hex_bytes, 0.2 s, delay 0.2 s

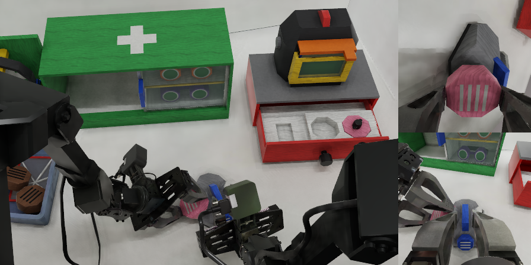R 42 745 344, -32 47 82, 94 1 35, 21. L -13 780 349, 67 70 25, 66 -72 24, 56. Camera 826, 0 83 55, 100 0 0

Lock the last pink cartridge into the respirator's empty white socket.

8E6A5F7B48F472F63B9C77F38017518008027FF001
